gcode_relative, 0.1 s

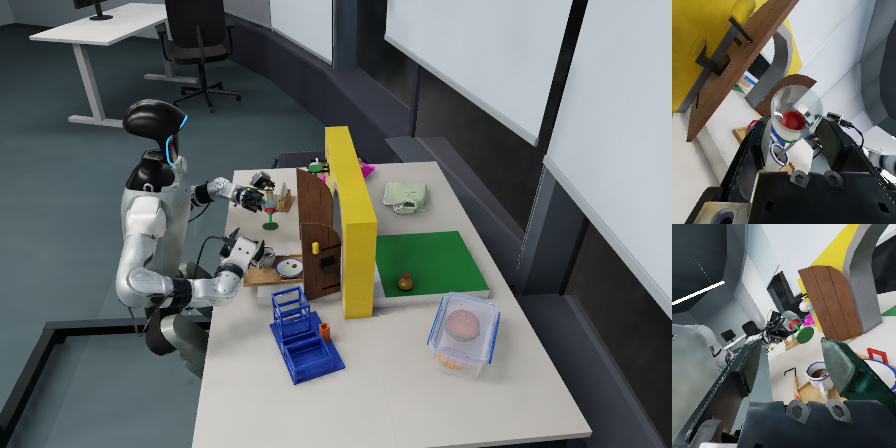R 226 -100 184, 31 93 21, 86 -17 -48, 61. L 267 61 171, 62 -76 19, -64 -36 68, 47. Camera 367 -1108 909, 6 82 -57, 100 -8 0

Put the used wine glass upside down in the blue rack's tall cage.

T1 G91 G1 X-0.7 Y-0.5 Z-1.5 A-0.4 B-0.1 C0.1 S62.3
T2 G91 G1 X-0.5 Y-3.5 Z2.1 A-2.5 B0.2 C-0.2 S2.5
